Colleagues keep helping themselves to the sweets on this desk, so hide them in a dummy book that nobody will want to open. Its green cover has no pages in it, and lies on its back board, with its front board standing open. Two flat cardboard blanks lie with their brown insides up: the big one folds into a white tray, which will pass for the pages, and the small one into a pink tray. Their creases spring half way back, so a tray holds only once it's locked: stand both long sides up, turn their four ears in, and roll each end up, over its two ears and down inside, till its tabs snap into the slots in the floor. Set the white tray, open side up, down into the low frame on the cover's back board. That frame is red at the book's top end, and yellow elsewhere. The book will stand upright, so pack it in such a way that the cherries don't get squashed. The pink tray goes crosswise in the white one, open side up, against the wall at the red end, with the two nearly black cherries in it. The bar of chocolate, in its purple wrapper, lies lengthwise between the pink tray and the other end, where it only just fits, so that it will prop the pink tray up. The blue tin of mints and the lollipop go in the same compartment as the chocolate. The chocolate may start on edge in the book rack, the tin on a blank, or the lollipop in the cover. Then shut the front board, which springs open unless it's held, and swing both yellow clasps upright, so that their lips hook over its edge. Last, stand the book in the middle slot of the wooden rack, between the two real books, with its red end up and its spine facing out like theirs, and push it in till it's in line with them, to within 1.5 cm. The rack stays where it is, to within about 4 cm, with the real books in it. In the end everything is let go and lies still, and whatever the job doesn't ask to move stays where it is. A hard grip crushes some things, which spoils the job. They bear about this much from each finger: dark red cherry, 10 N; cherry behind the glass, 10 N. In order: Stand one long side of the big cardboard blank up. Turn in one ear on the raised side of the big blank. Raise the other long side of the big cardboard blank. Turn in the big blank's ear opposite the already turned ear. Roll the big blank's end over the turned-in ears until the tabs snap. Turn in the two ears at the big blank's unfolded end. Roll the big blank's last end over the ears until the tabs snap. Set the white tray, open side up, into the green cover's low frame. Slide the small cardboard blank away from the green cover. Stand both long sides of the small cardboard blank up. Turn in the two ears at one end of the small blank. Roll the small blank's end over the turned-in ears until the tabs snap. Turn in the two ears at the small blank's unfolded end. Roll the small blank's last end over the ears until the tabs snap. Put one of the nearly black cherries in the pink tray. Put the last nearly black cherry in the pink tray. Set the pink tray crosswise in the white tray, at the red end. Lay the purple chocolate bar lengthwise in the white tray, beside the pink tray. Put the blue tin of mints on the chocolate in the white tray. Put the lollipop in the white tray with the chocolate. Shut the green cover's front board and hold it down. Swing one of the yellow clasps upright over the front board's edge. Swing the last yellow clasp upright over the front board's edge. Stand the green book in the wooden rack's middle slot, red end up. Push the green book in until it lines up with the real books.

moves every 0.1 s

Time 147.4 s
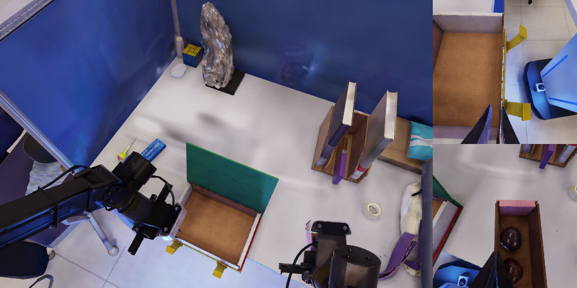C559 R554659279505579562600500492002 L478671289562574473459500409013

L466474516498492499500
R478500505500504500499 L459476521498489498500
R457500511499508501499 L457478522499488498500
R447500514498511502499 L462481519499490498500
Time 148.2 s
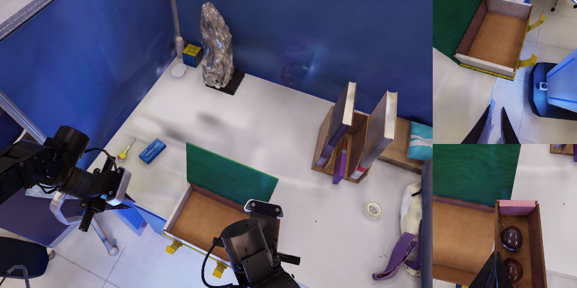C559 R521659287513581557597501476002 L452657303568573489484500401013

R452501509497515500499 L499496499
R459502508498514500499 L502498498
R464502506498512499499 L502498498
R478501503498509498499 L502498498
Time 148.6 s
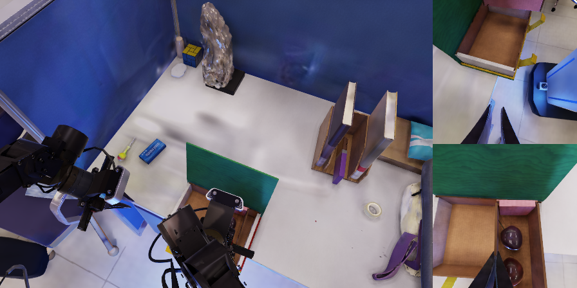C559 R502660291519583553593502463002 L452657303568573489485500401013

R488500501499507498499 L502498498
R499500499499505498499 L501498499
R505499498500503497499
R505500497499501497499
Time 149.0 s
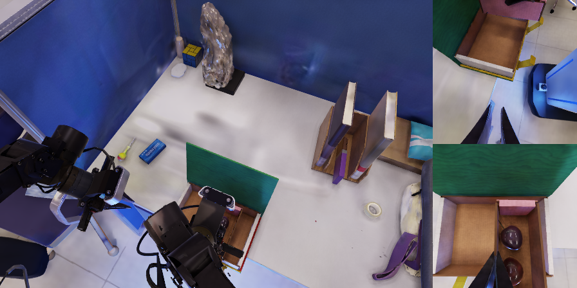C559 R500660292521583551591502459002 L452657303569572488484499401013

R505499498
R504500498
R504500498
R504500498
